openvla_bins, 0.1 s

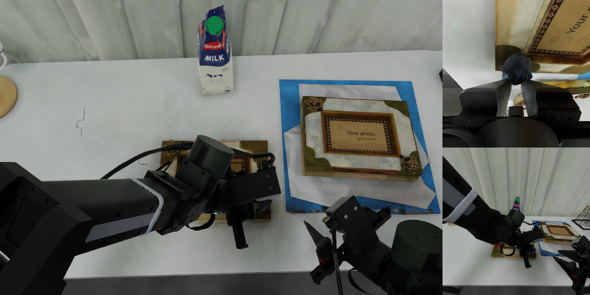R 171 127 627, -51 -37 77, -79 55 -26, 42. L 67 101 674, 65 17 74, -18 -91 36, 13. Camera 702, -2 -44 -90

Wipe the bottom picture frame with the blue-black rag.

128 128 128 128 128 128 128 130 124 123 131 129 127 0
